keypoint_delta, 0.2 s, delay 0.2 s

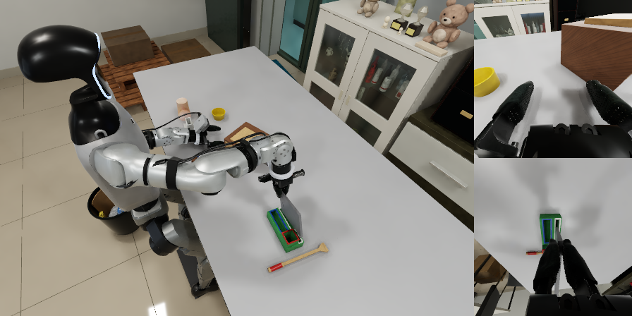R 125 602 410, 13 99 -8, 93 -9 35, 6. L -63 691 738, 93 24 27, 27 4 -96, 78. Camera 719, 0 74 67, 100 0 0

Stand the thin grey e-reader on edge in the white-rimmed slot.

R507501487500502524488503521 L500500500
